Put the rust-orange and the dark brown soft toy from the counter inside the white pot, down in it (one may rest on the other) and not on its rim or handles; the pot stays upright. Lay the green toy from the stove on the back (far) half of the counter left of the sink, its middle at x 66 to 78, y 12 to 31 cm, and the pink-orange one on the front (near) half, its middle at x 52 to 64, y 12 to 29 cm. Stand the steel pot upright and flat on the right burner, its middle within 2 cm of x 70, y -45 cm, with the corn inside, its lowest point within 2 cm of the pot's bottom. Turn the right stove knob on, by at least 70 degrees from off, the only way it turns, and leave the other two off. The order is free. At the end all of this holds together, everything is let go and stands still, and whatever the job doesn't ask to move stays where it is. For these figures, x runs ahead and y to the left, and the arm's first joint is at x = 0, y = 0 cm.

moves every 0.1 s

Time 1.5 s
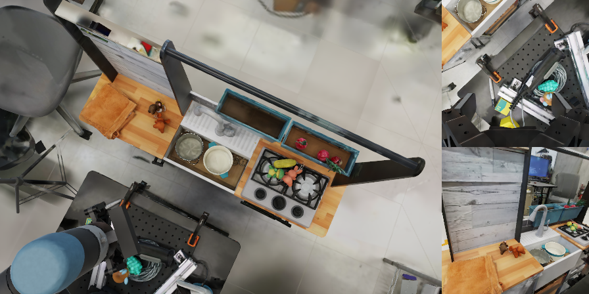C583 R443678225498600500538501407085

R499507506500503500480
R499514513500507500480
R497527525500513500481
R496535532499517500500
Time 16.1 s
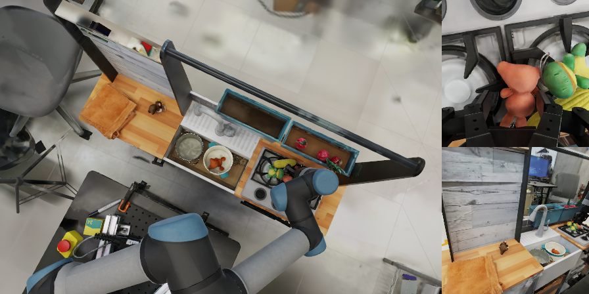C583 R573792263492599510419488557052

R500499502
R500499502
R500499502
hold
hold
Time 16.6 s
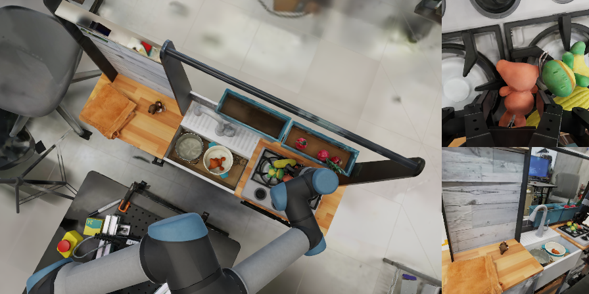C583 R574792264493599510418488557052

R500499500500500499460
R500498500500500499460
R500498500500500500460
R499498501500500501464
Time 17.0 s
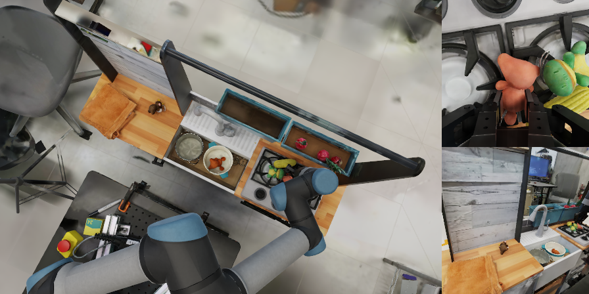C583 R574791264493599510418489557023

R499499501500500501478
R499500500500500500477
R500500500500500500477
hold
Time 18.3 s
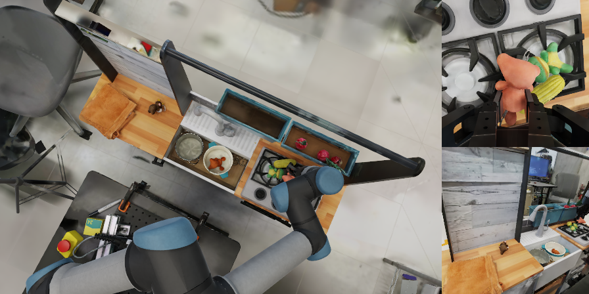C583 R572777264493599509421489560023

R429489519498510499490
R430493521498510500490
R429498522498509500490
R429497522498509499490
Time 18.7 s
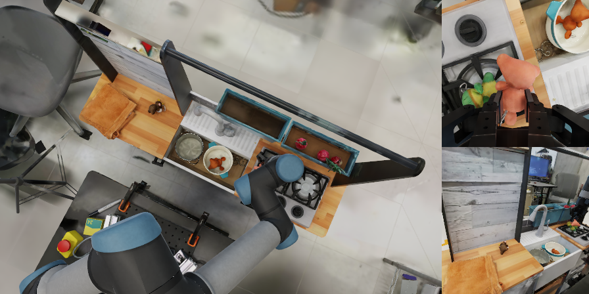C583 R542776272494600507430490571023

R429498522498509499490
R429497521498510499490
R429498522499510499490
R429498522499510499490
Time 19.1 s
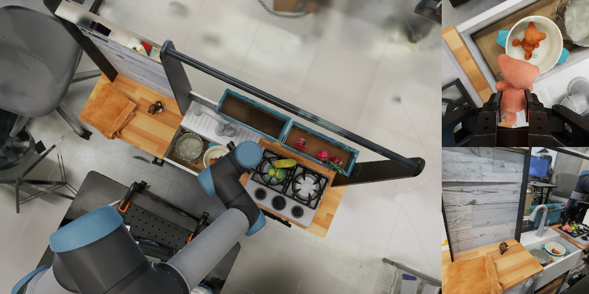C583 R518776278495600506438492578023

R429498522499509499490
R429498522498510499490
R428498522498510499490
R428498522499510499490
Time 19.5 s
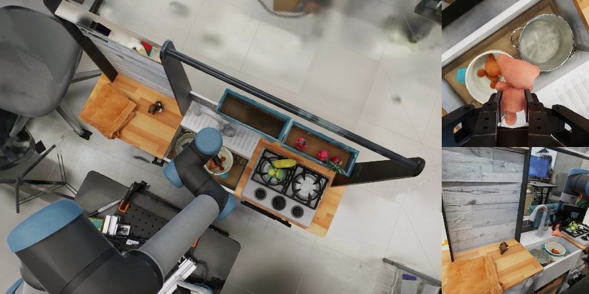C583 R492777286496600504448495585023

R429498521499509499490
R429498522499509498490
R429498522499510498490
R428498522499510499490
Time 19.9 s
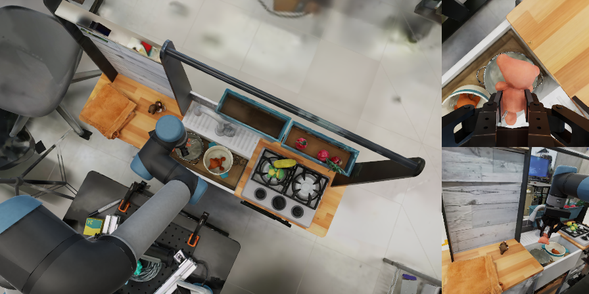C583 R462777295498600502460497592022

R429499522499510499490
R429499522499509499490
R430503522499509498490
R430507522499509499490
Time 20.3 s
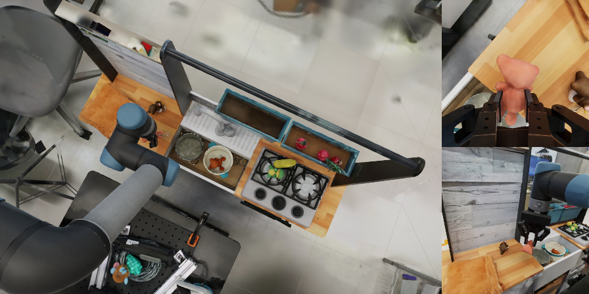C583 R439778302499600501470499595022

R453525515499508499490
R476538508499507499490
R496539502499504499490
R498529501
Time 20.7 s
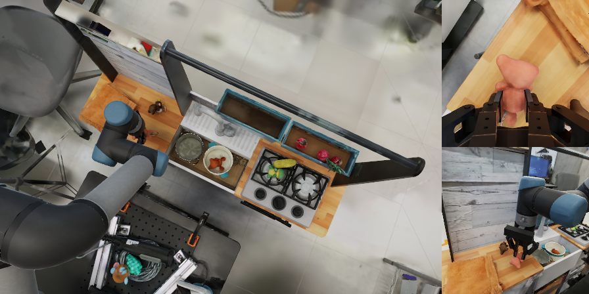C583 R426789306500600499478501598022

R501520500
R501517500
R501509501
R501504501
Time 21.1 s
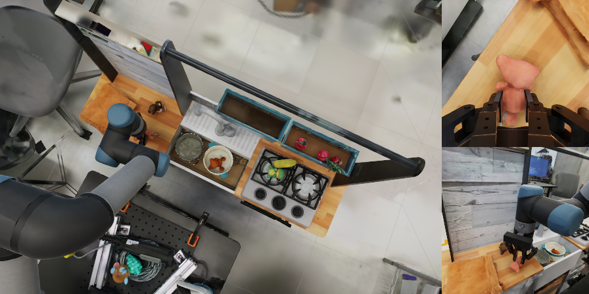C583 R426795305500600499478501598022

hold
hold
R501500501501500500529
R501499501500500500529
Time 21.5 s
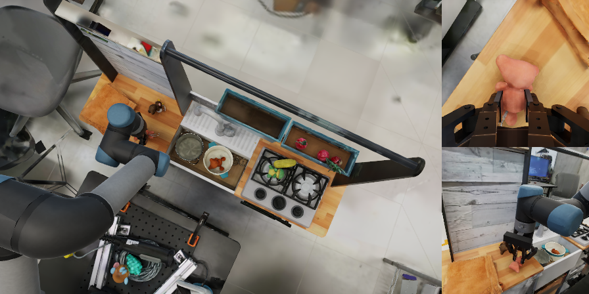C583 R426795306500600500478500598022

R500491500500500500529
R500483499500500500520
R500464501501495500508
R501451504500490500500
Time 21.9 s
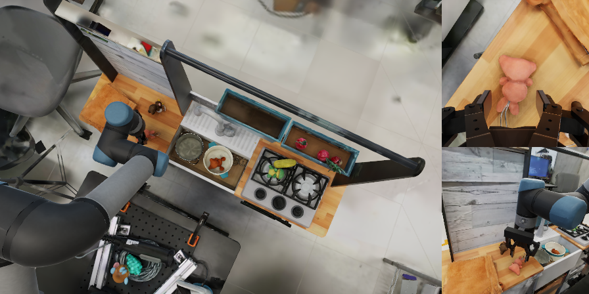C583 R426787306500600499475501597051

R509458529500482500500
R516474553500477500500
R519492564501476500500
R516498555501479500500
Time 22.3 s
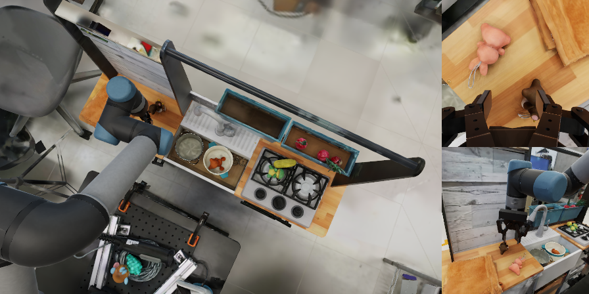C583 R432779323500600500451500587051

R510502538500486501500
R507501527500490501500
R502501511500495500500
R500501504
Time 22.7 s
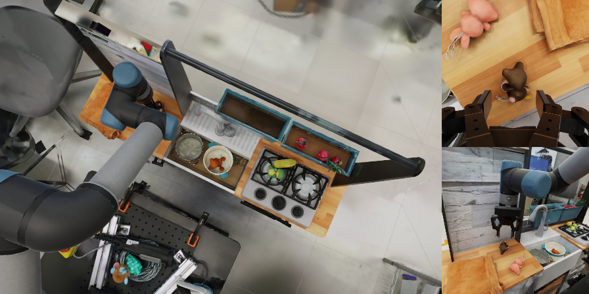C583 R434779332500600500441500581051

hold
hold
hold
R500508500500499500510
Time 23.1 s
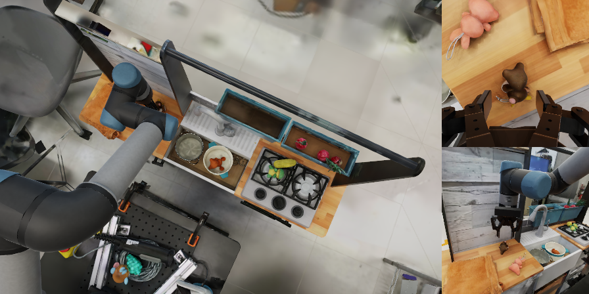C583 R434780332500600500441500580051

R500516501500498500510
R500527501500498500509
R501531501500498500500
R501532501
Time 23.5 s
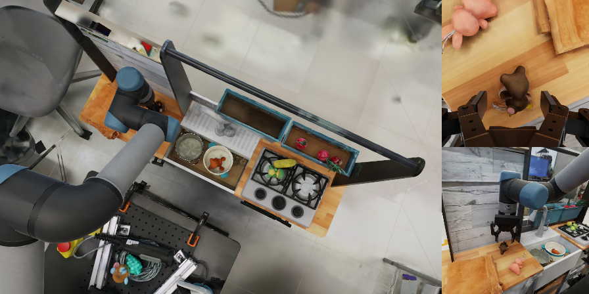C583 R434789332500600500439500579061

R501529501
R500524500
R500520500
R501512500
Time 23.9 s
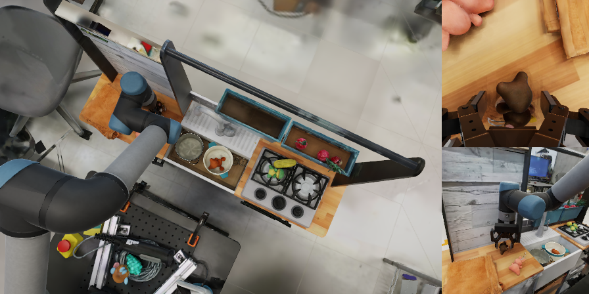C583 R434797332500600500438500579061

R501505501
hold
hold
R501500500500500500460
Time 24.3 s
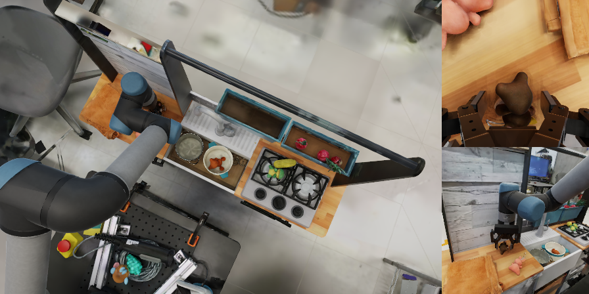C583 R434797332500600500438500579060

R501499500500500500460
R500499500500500500460
R500499500500500500460
R501499500500500500470
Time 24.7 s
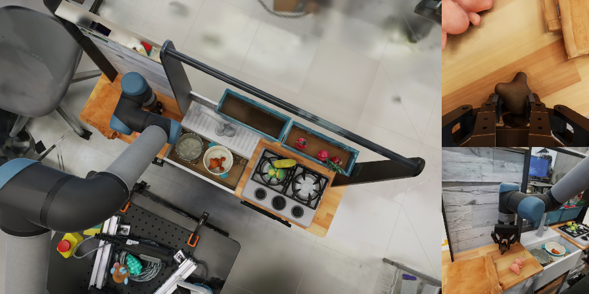C583 R434797332500600500438500579025

R501499500500500500475
R500499500500500500475
R500499501500500500475
hold
R500491501
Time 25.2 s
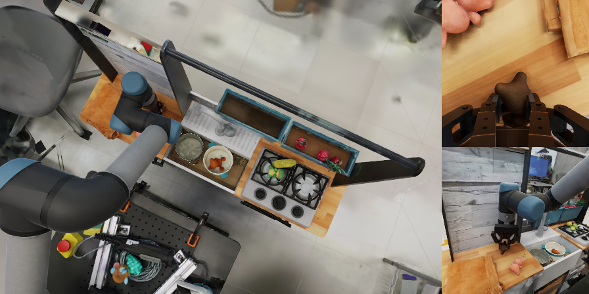C583 R434797332500600500438500579025

R500484500
R500467500499497500490
R500457499499493499490
R513459480498487499490
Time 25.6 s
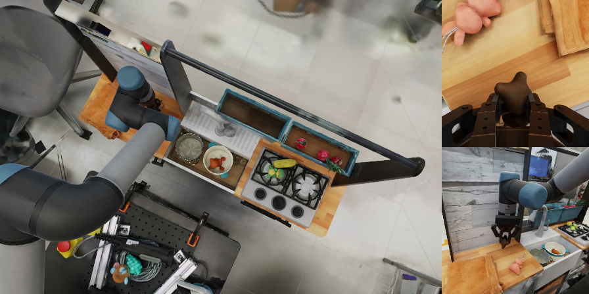C583 R434788332500600499436501577025

R525470461497483498490
R537486446496480498490
R541494446496480498490
R548501449495480498490
